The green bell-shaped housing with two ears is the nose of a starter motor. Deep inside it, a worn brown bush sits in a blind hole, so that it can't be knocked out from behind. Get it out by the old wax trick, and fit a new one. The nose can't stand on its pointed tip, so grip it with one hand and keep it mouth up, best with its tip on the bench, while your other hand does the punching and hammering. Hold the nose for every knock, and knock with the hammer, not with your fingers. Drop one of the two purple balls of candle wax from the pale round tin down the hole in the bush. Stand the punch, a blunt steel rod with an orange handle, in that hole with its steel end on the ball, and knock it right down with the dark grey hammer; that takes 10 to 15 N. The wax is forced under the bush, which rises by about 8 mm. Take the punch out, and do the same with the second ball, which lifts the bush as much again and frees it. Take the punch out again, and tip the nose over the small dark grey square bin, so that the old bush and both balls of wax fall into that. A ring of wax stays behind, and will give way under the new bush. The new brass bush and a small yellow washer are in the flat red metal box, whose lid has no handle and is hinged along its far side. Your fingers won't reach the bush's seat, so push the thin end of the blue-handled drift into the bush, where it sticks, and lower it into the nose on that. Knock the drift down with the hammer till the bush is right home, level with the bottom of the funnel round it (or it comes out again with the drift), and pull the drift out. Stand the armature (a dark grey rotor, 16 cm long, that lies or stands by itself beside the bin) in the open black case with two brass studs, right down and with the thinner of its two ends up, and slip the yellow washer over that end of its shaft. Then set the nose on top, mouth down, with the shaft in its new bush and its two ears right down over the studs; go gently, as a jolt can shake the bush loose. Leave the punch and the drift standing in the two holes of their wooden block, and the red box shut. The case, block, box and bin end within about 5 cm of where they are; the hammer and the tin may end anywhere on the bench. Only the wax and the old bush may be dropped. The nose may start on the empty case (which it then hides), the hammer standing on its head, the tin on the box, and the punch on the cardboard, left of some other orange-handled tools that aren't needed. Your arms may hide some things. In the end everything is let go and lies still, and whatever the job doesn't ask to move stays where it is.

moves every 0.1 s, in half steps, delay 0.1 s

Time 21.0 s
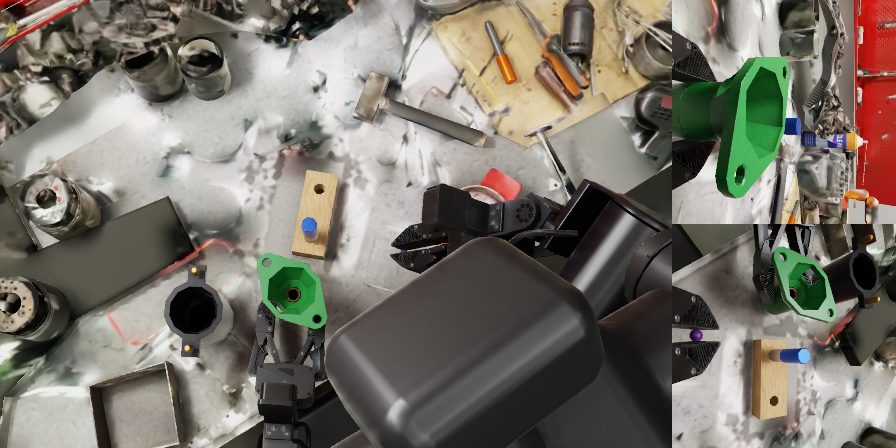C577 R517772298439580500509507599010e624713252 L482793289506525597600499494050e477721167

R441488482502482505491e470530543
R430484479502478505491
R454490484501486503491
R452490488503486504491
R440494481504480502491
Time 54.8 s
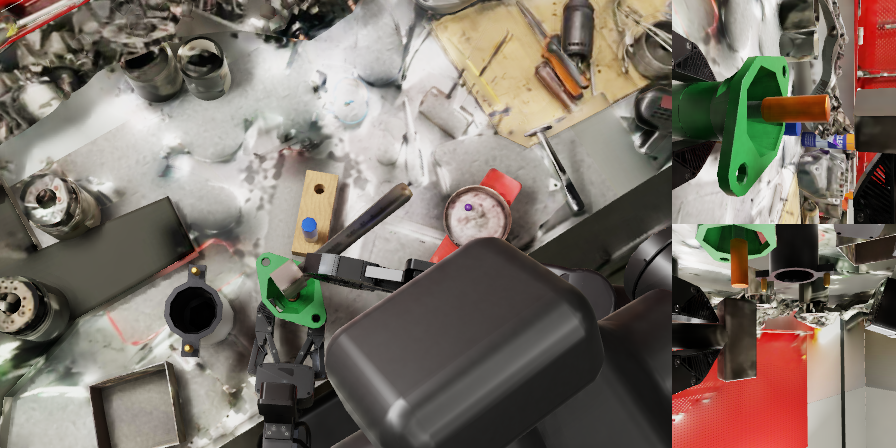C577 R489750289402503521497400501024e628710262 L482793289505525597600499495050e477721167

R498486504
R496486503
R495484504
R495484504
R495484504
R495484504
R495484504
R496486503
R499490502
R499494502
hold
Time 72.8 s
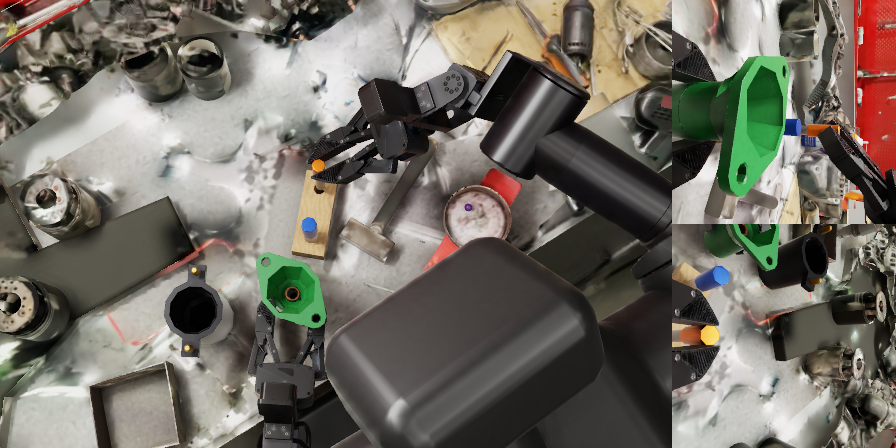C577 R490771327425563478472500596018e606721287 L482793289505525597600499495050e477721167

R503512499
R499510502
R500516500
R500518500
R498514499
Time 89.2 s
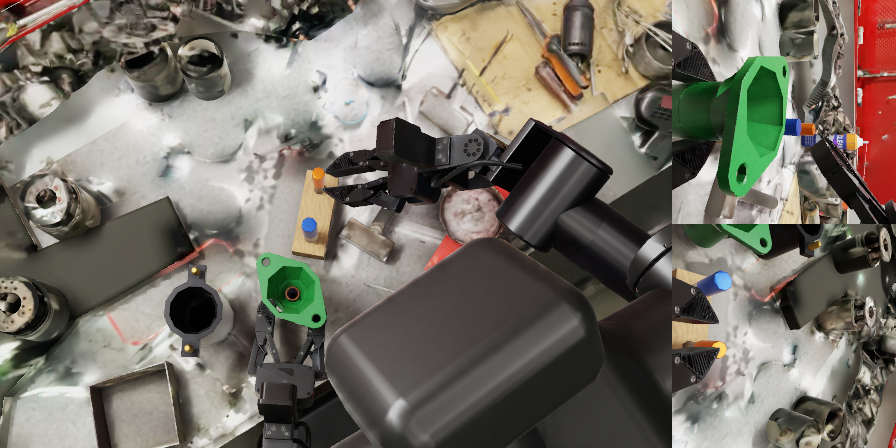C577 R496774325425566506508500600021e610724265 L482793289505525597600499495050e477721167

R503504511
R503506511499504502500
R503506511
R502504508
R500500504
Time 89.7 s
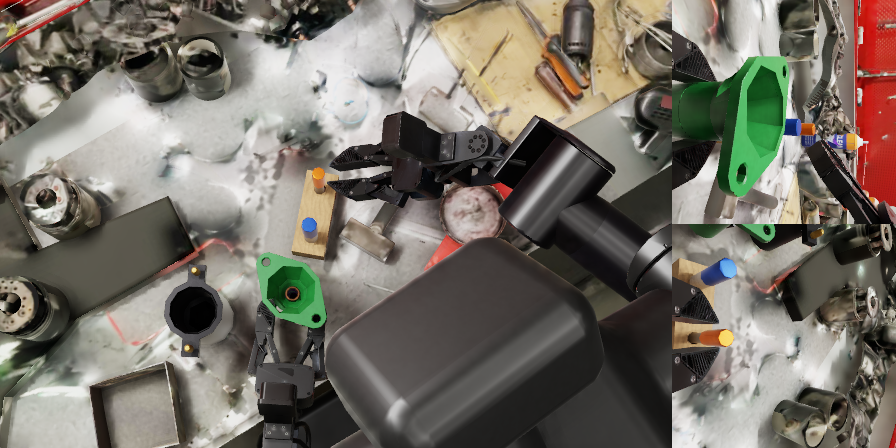C577 R497775327424565508510500599021e609724265 L482793289505525597600499495050e477721167

hold
hold
hold
R486508501500502500518
R476518503500502500518
R474520502501500498514
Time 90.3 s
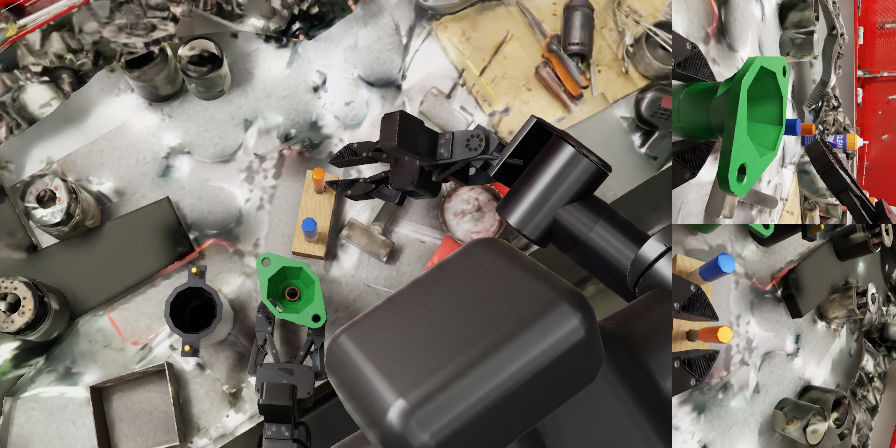C577 R495777328424565508511501599035e608724265 L482793289505525597600499495050e477721167

R478516502501500498505
R484510500
R488510501
R489508503
R489508503
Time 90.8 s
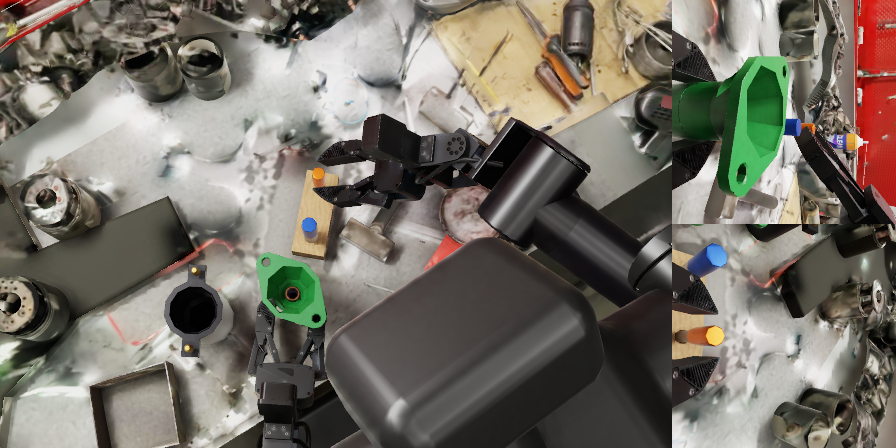C577 R491780328425566508511500599039e604726266 L482793289505525597600499495050e477721167

R490508502
R490508502
R488508501
R493504501
hold
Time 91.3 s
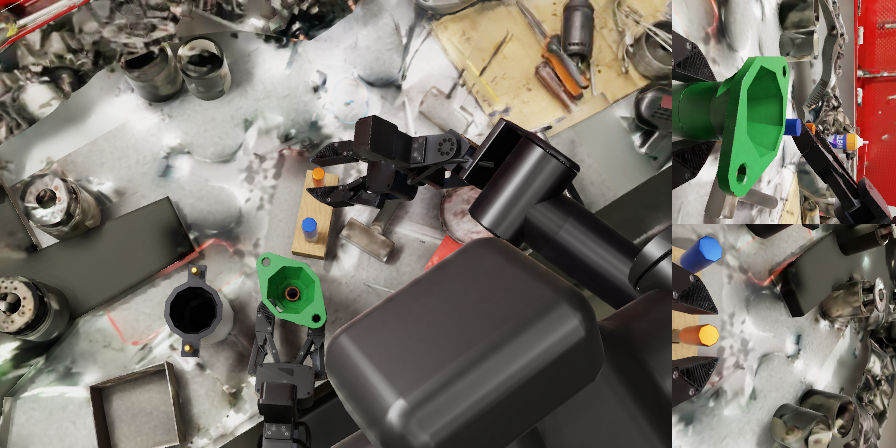C577 R489782328425566508511500599039e602727267 L482793289505525597600499495050e477721167

hold
hold
R499500502500500500494
R499500502500500500494
R500500500500500500488
R498500499500500500488
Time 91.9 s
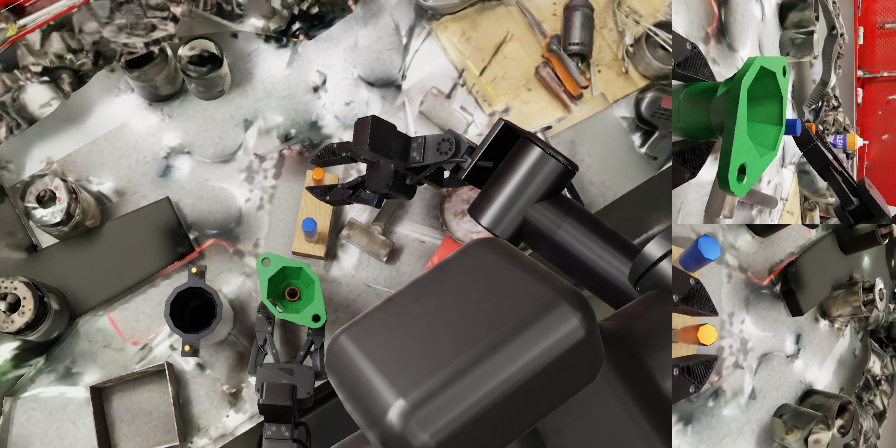C577 R489782328425566508511500599032e602727267 L482793289505525597600499495050e477721167

R498500499500498500488
R500500500500498500488
R500500500500500500488
R503500499500500500489
R503500499500500500490
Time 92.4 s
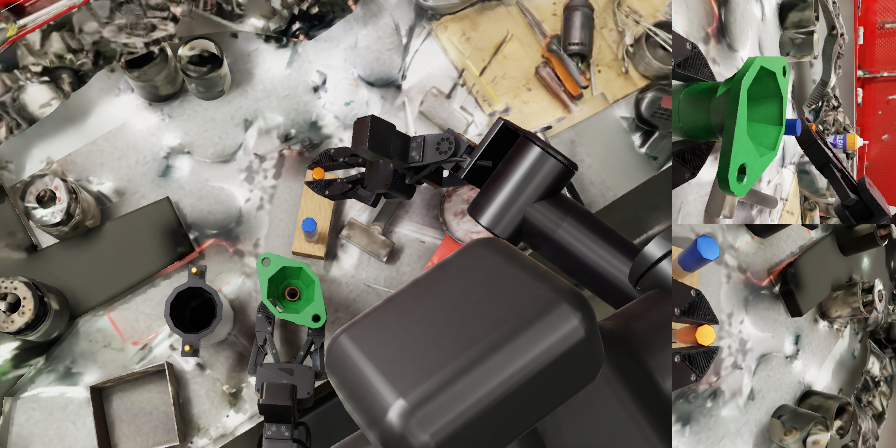C577 R489782328425565508511500599019e602727268 L482793289505525597600499495050e477721167

R501502498500500500494
R501502498500500500494
R502486501500500500494
R502474501500500500504
R500462500
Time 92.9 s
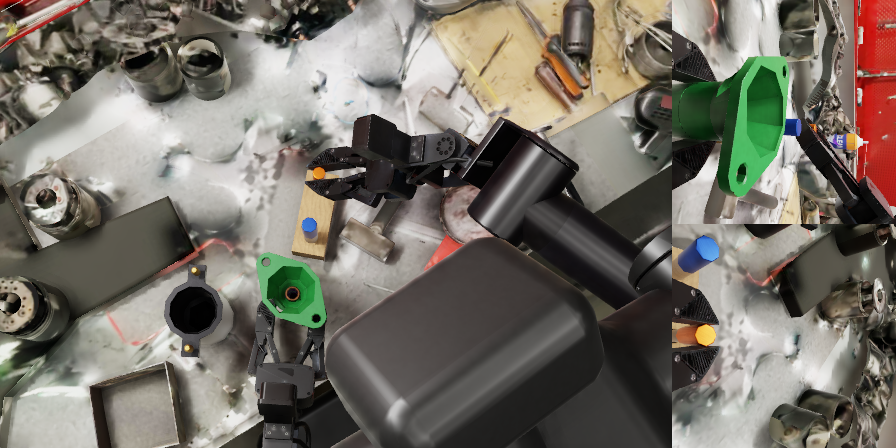C577 R489780328425566508511500599019e602727268 L482793289505525597600499495050e477721167

R500458500
R484440487501494503500
R469422477502490505500
R454414459502484508500
R449418443502480510500
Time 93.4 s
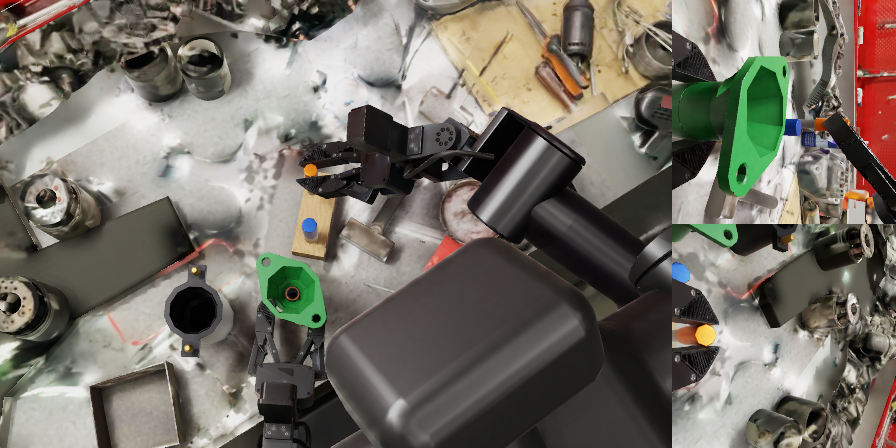C577 R484765323423564503505501600019e602727271 L482793289505525597600499495050e477721167

R455424431501478507500
R463430424502478505500
R478444427503478504500
R490460429500478500500
R496470435501482498500
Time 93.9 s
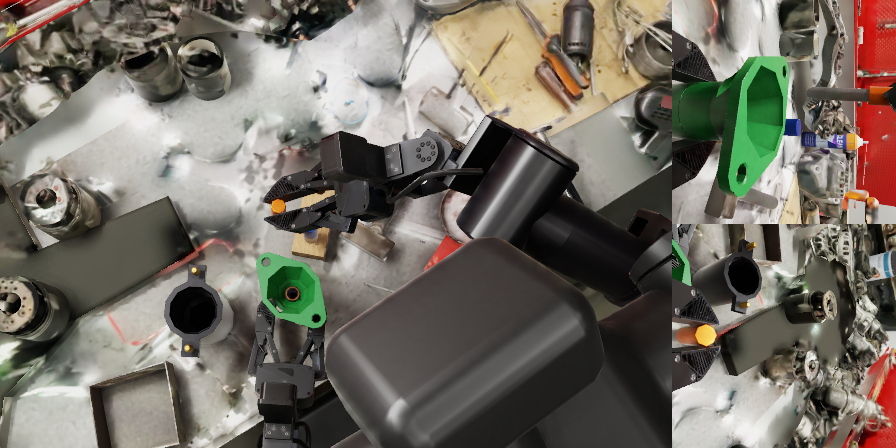C577 R476750305422561488486501599019e600727276 L482793289505525597600499495050e477721167

R503480434501482498500
R513492428500480496500
R519500431501480494500
R508498459501488498500
R508518477501494498500
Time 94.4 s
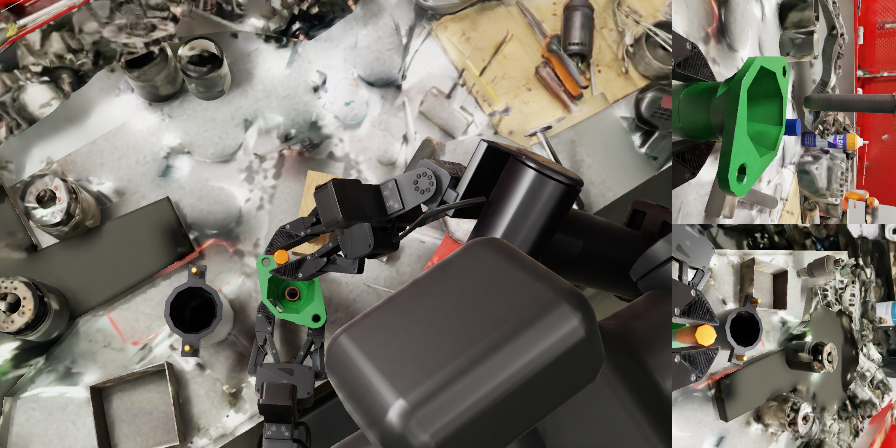C577 R478748289426563477471501596019e602725279 L482793289505525597600499495050e477721167

R510532481499494497500
R512538477498494495500
R508524484
R504520493
R503522499
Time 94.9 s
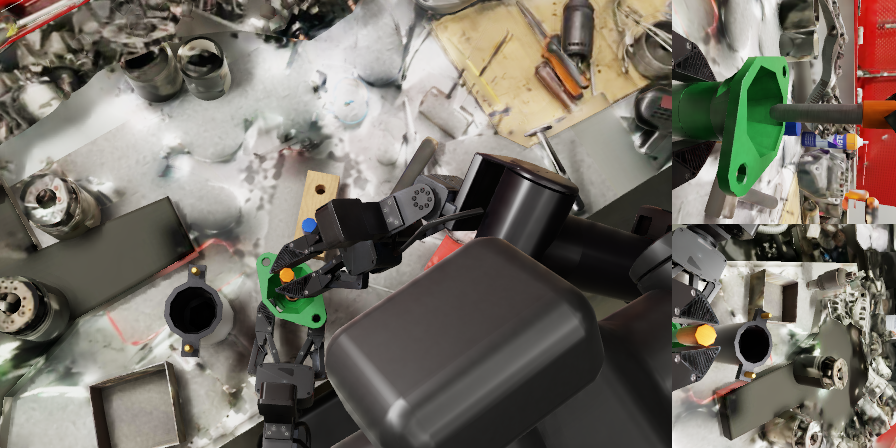C577 R480754285428564474468502595019e605724278 L482793289505525597600499495050e477721167

R503522499
R503516499
R502514501
R502514501
R502514501
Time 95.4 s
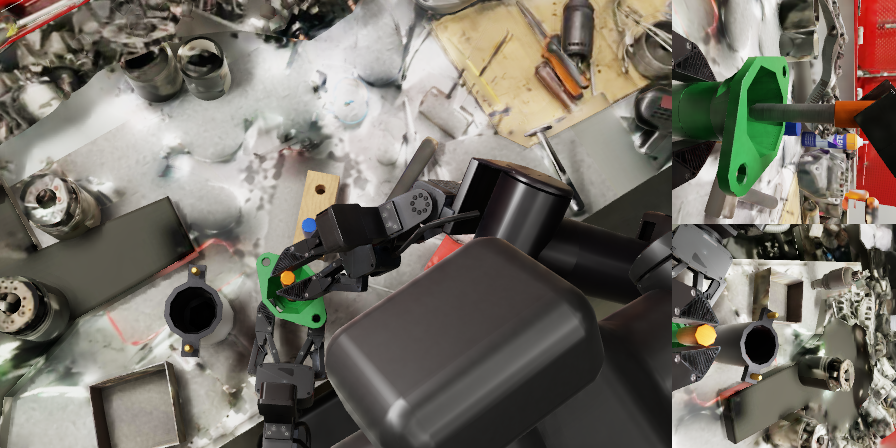C577 R480758285428565475468502595019e606724276 L482793289505525597600499495050e477721167

R503512499
R503508499
R501504498
hold
hold
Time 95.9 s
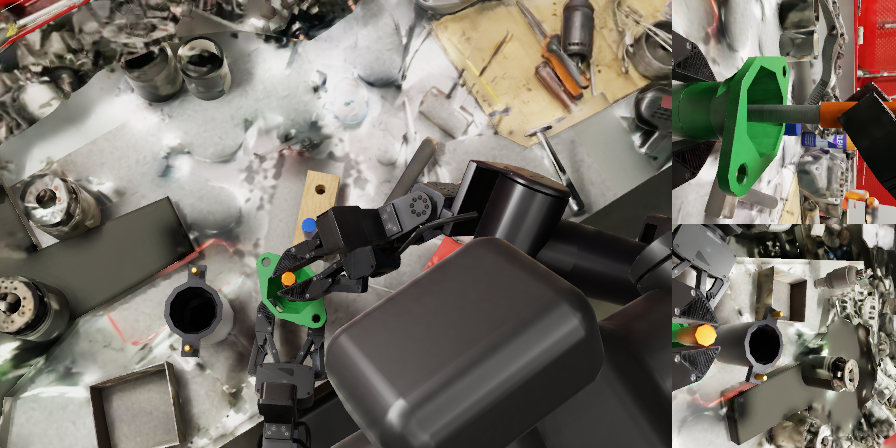C577 R480760285428565475468502595019e606724276 L482793289505525597600499495050e477721167

hold
R500502500
R500506500
R502508501
R502506501
R502510501
R500516500
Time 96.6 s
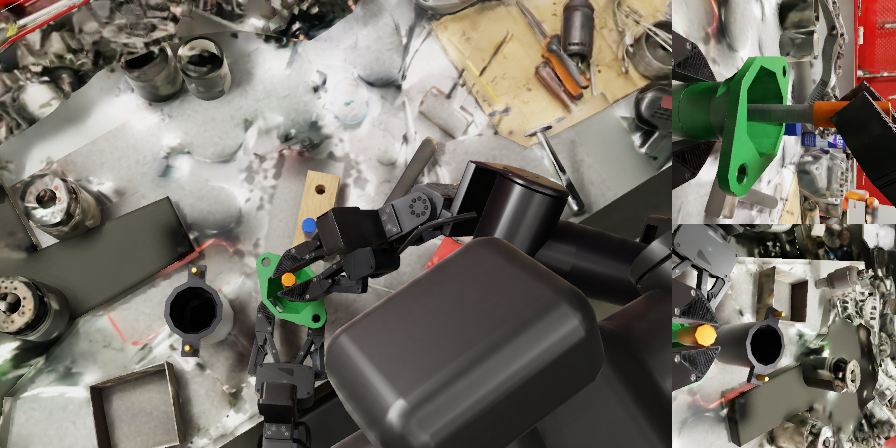C577 R480761285428564475468502595019e606724275 L482793289505525597600499495050e477721167

R502518501
R501516498
R501512498
R501512498
R500514500
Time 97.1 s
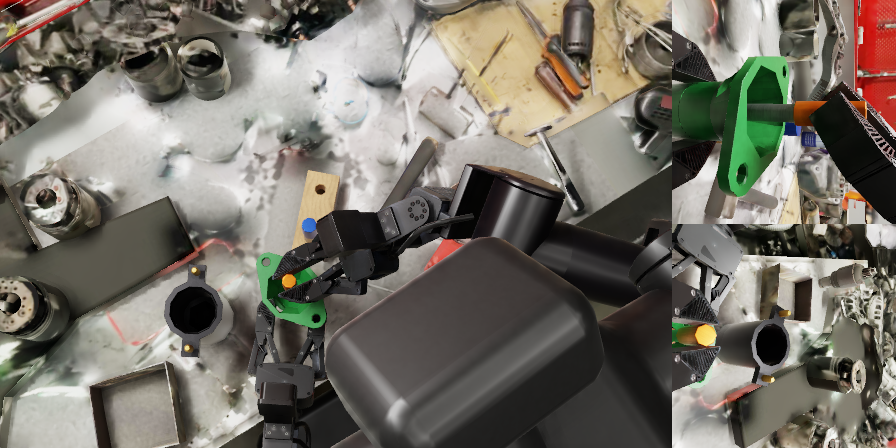C577 R480765285428565475468502595019e607724275 L482793289505525597600499495050e477721167

R500514500
R502508501
hold
hold
hold
R500500500500500500531
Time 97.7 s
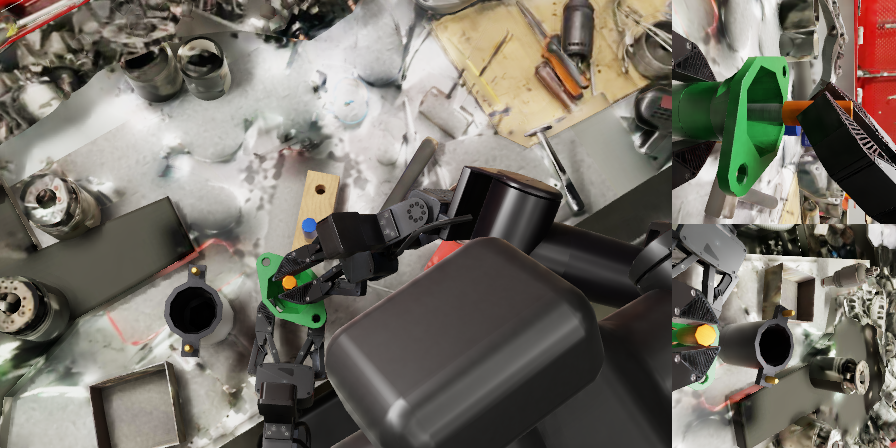C577 R480767285428565474468502595019e607724274 L482793289505525597600499495050e477721167

R500500500500500500531
R500500500500500500524
R500500500500500500509
R528474511501498498500
R555448520
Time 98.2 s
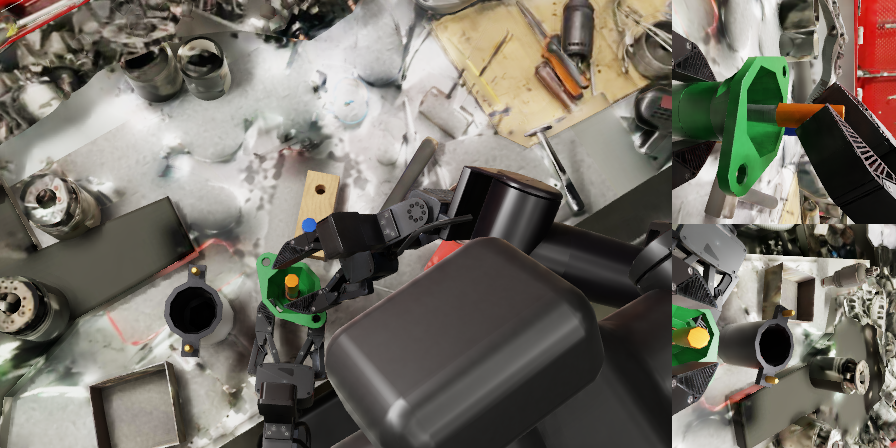C577 R482765285429565474467503594049e609723276 L482793289505525597600499495050e477721167

R558472540509486496500
R554510547514474494500
R536518542514482496500
R534526538514482491500
R537536538516474488500
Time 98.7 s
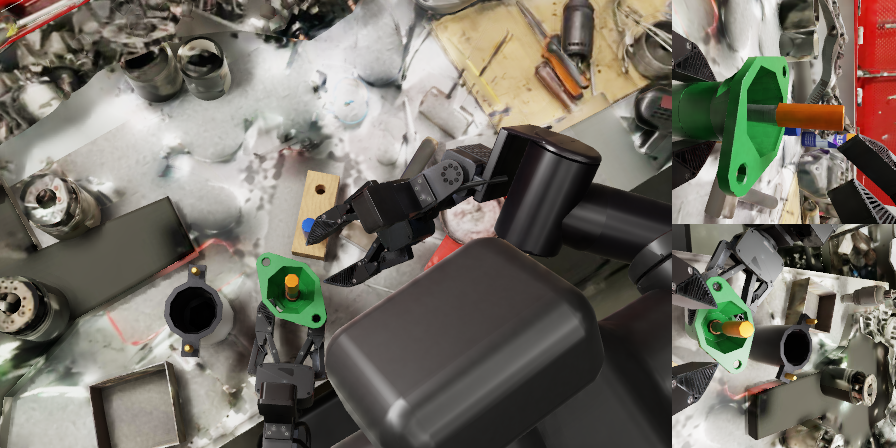C577 R493764293436570468452496588049e616716285 L482793289505525597600499495050e477721167

R528530537514482491500
R528534533512482490500
R534544534514476487500
R527536535511482488500
R526538532511482488500
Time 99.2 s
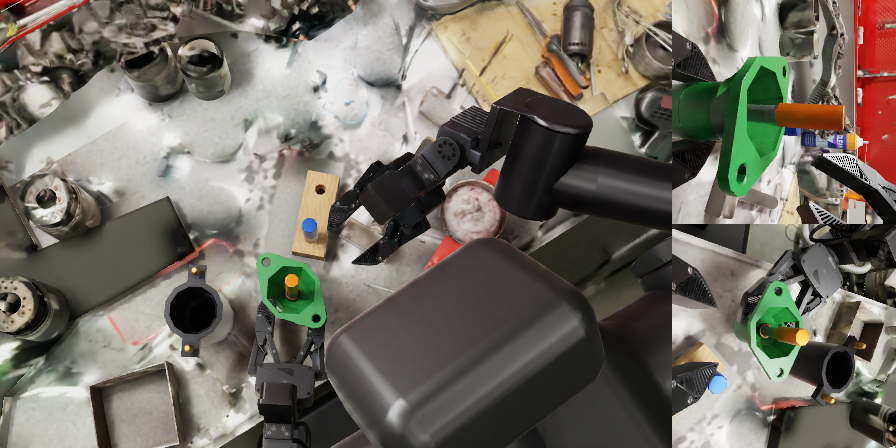C577 R501772301448578466437492577049e616712294 L482793289505525597600499495050e477721167

R531548535515478485500
R529542531512484486500
R525542529510484485500
R527548530511480483500
R522546530510482485500
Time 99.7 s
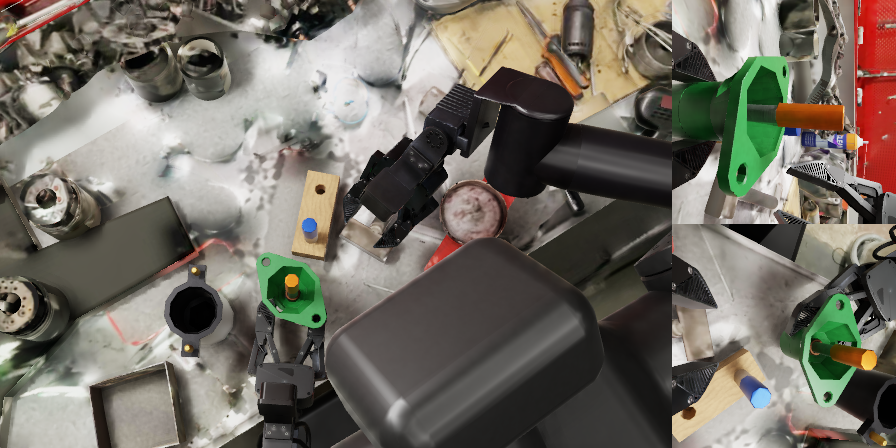C577 R509785309467588467422494563049e612711301 L482793289505525597600499495050e477721167

R511524517505492491500
R510520512504494493500
R511524513505492491500
R511524513505492491500
R508518511504494493500
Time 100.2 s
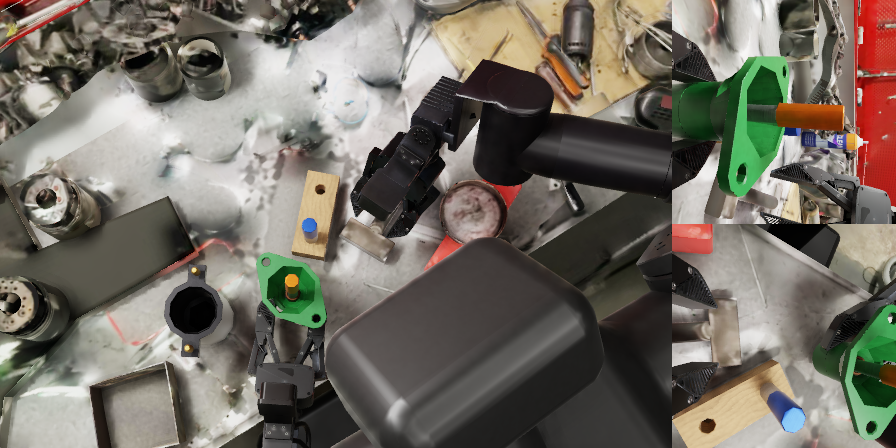C577 R512792313476592469418498556049e608711304 L482793289505525597600499495050e477721167

R507516508503494495500
R505514507502496496500
R504512505502496496500
R504510505502496496500
R504510505502496496500
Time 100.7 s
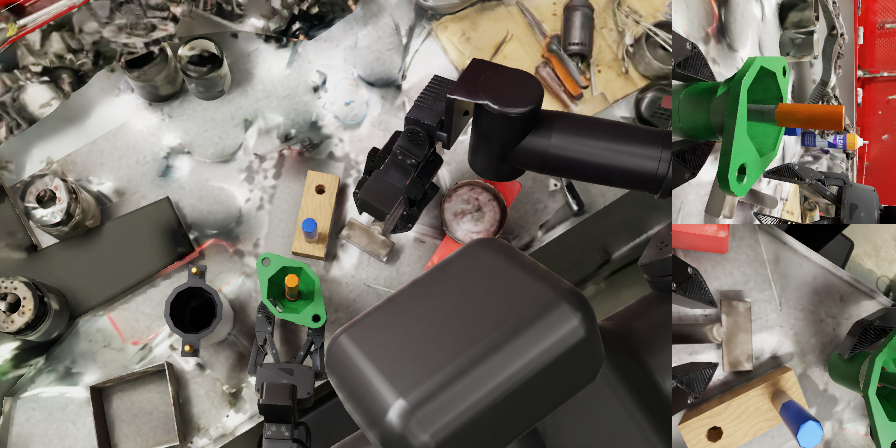C577 R513795314480593470416499554049e606711305 L482793289505525597600499495050e477721167

R505510507505496496500
R503506504
hold
hold
hold
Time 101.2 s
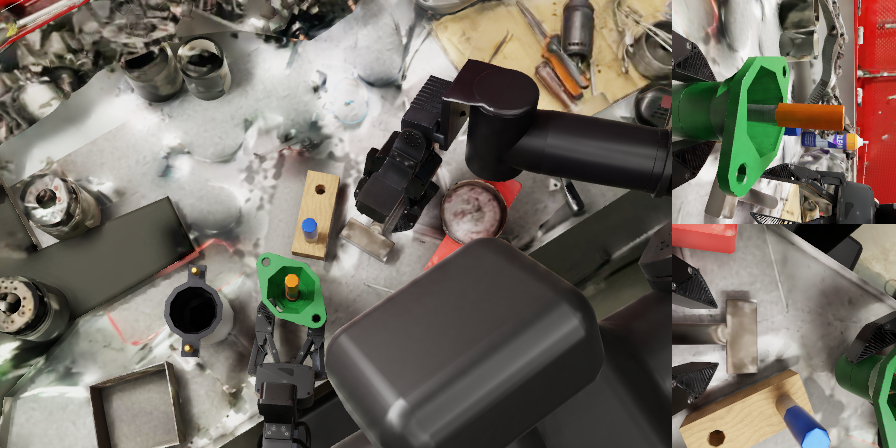C577 R514796315483594471414500552049e605712305 L482793289505525597600499495050e477721167

hold
R502516501
R502526501500502500500
R503526499
R502522496
R501514498
R501512498
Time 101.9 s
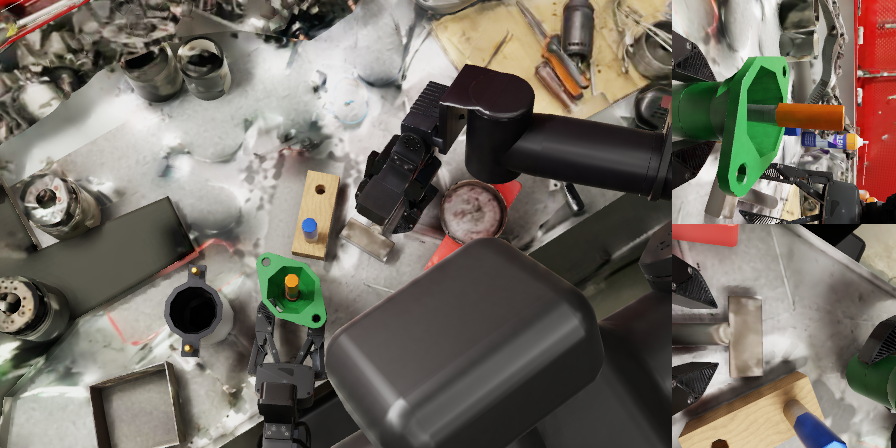C577 R515802315483594471415500553049e604713305 L482793289505525597600499495050e477721167

R498512499
R499514497
R498512499
R500512500
R500508500
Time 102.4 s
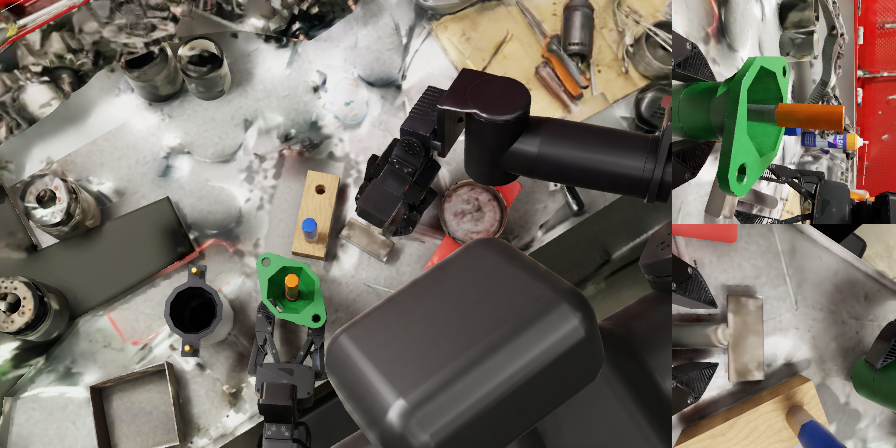C577 R515805315483594471415500553049e603713304 L482793289505525597600499495050e477721167

hold
hold
hold
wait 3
R500500500500500500460
R500500500500500500460
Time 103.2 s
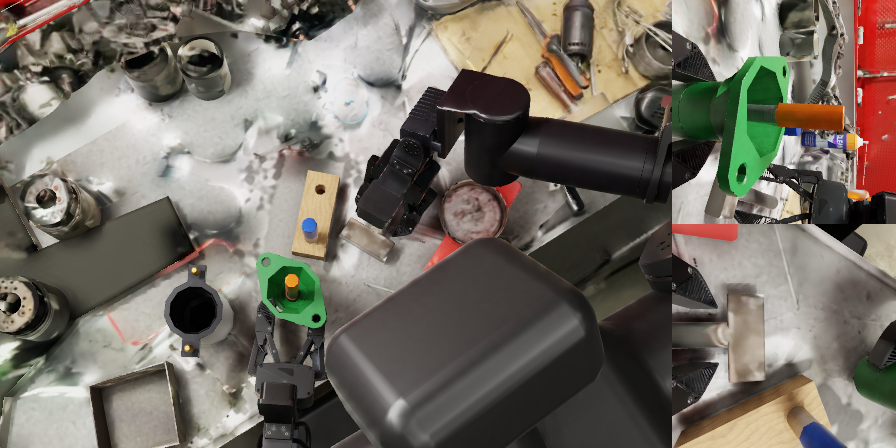C577 R515805315483594471415500552040e603714304 L482793289505525597600499495050e477721167

R499500502500502500461
R500500500500500500478
R500500500500500500477
R500500500500500500477
hold
hold
R500498500
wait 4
R498464499502500505490
R495430497504500509490
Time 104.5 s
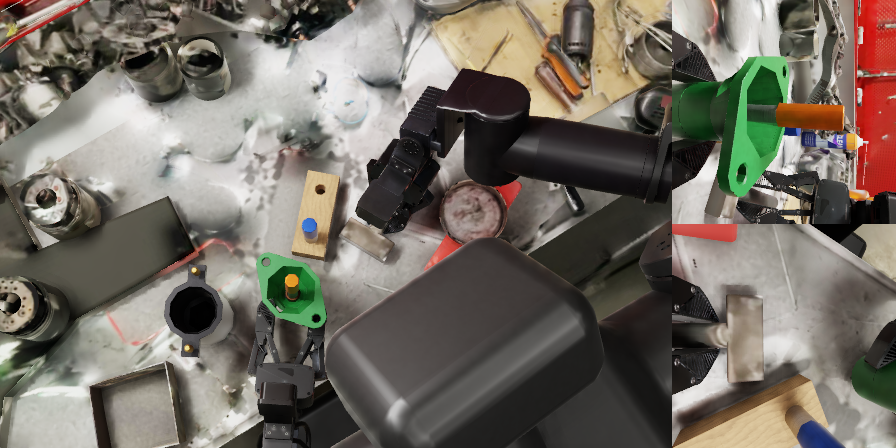C577 R515803314482594471415500552023e605712304 L482793289505525597600499495050e477721167

R481416492510498524490
R475422487513496534490
R484430480513494534490
R484432483516494534490
R483430482515494535490
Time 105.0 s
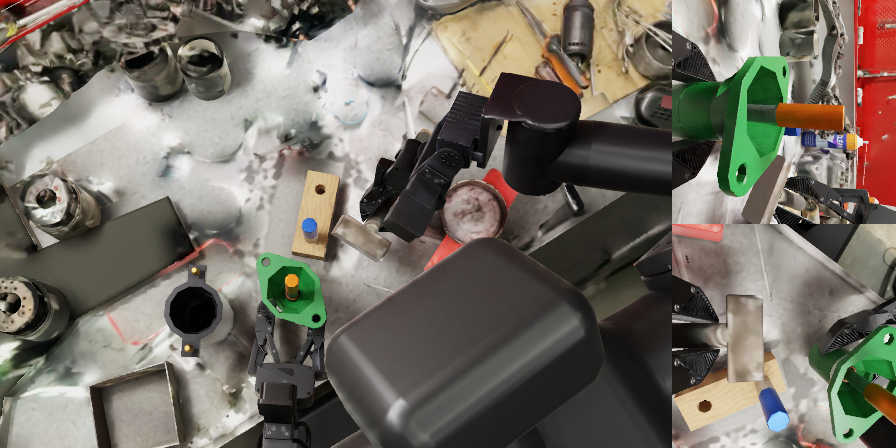C577 R510784312458589482417471548023e619704302 L482793289505525597600499495050e477721167

R485432481515494535490
R489434483516494534490
R490436481516494534490
R487436482516494534490
R486438479516492534490
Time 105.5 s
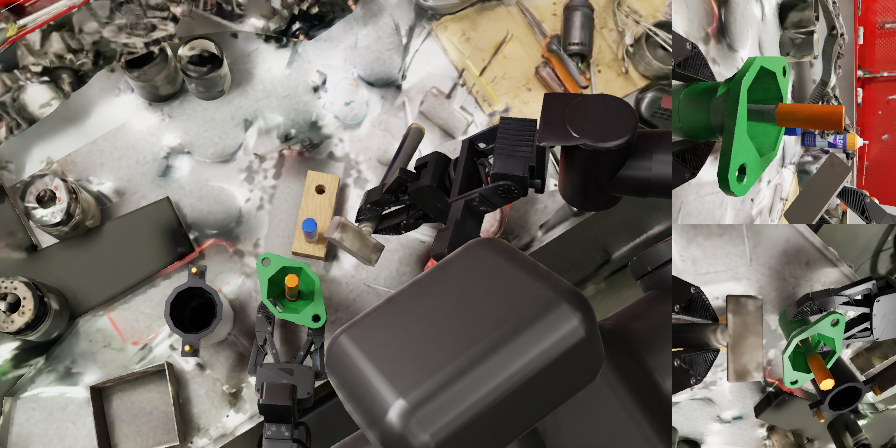C577 R507768308433574492429440538023e631692300 L482793289505525597600499495050e477721167

R484440480515492535490e525466491
R484444480513494534490e521474491
R481448481513496534490
R477450479516494534490
R472452476515494535490
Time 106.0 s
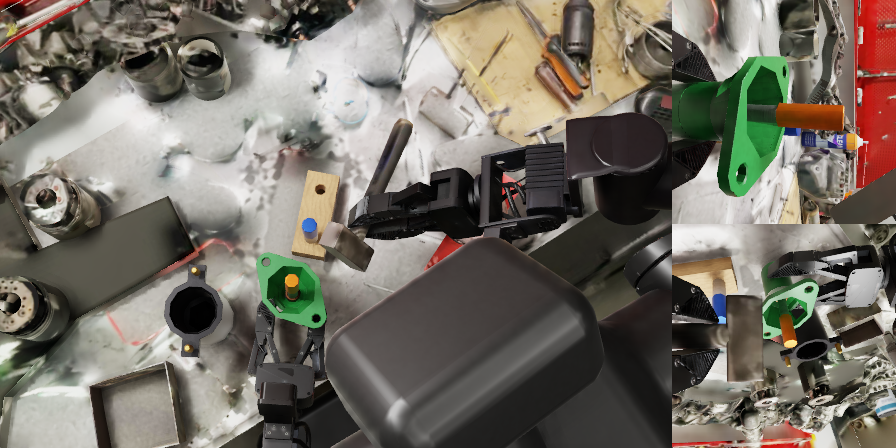C577 R503755303414551497450417524023e635687297 L482793289505525597600499495050e477721167

R469452477515494535490
R464460478513494534490
R460464481512494536490
R453468482514496537490
R448470483514496537490
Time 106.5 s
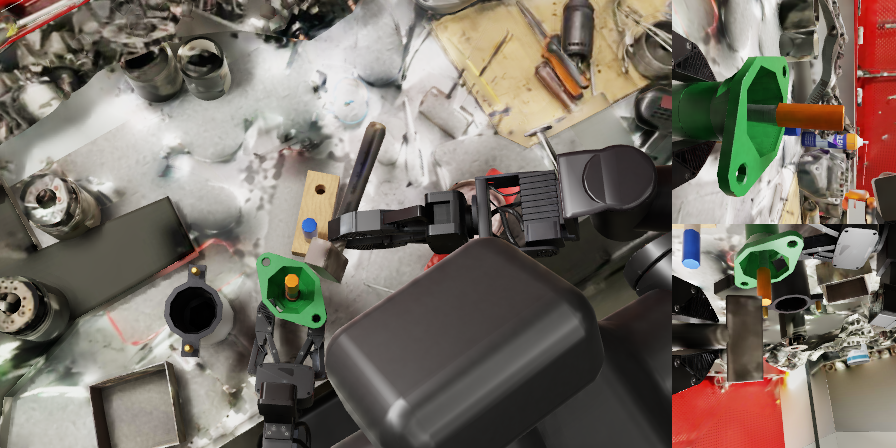C577 R495747298403523497477403508023e633694293 L482793289505525597600499495050e477721167

R440474481514494537490
R436476484514496537490
R462502495507498524490
R487528502500500509490
R495552504
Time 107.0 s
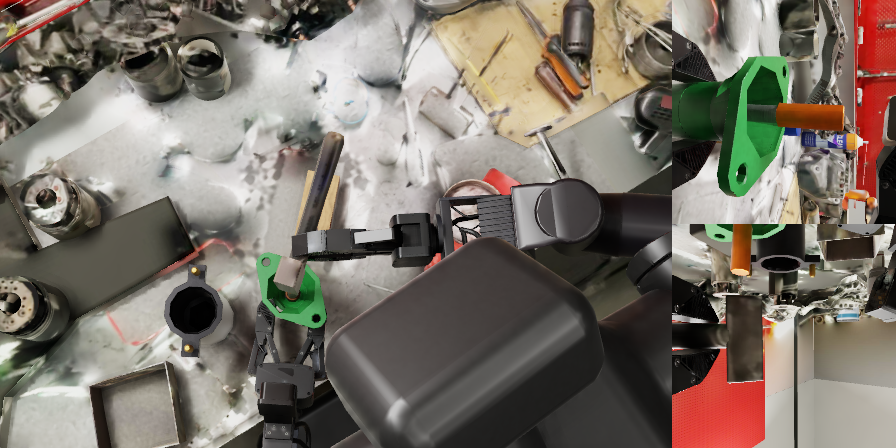C577 R485747294400502495498400499023e625708287 L482793289505525597600499495050e477721167

R490554497
R489538499
R496538503
R501538503
R504538502
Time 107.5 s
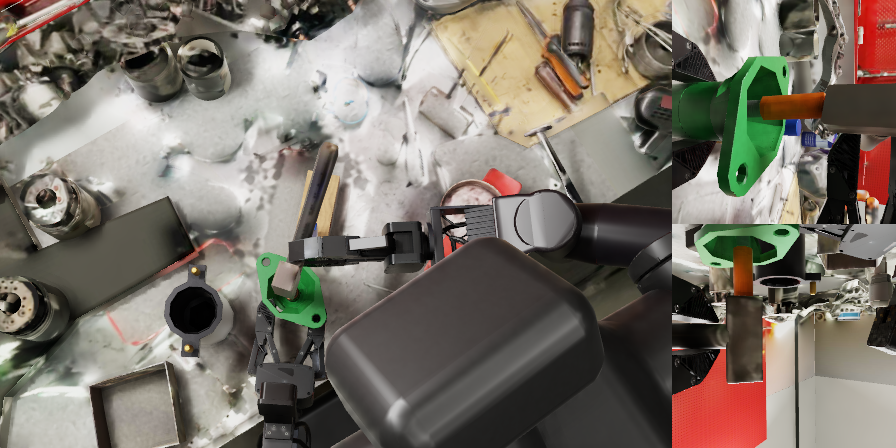C577 R483755293400496495504400500024e619713286 L482793289505525597600499495050e477721167

R506538501502500492490
R509538500503500490490
R511540501503500490490
R507490499501500489490
R504440500501500489490
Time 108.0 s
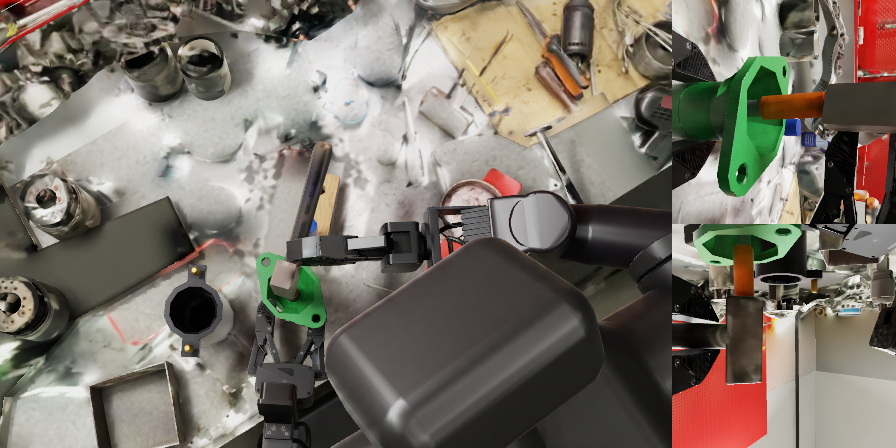C577 R483755293400497495503400500024e619714286 L482793289505525597600499495050e477721167

R504446500
R496458503501500507490
R498486504
R498486504
R495486504
R495486504
R495486504
R495486504
R495484504
R495486504
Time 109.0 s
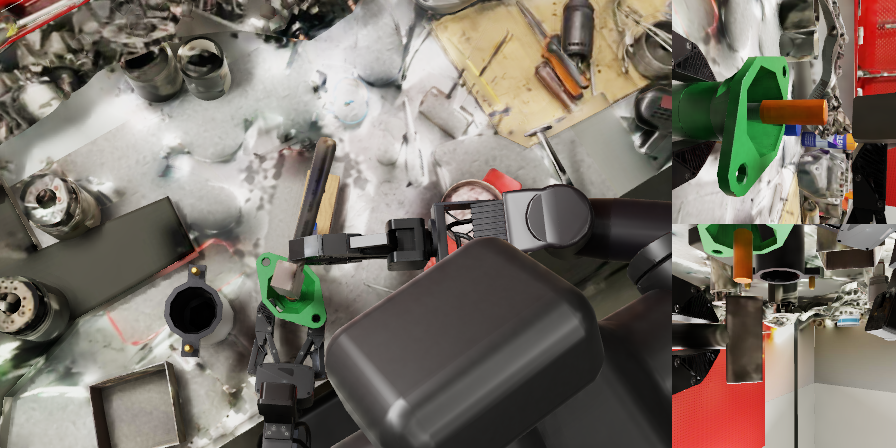C577 R484750293400502495498400499024e623710287 L482793289505525597600499495050e477721167

R496490503
R499490502
R499492502
R499492502
R499492502
R499492502
R499492502
R499492502
R499492502
R499496502
R500498500
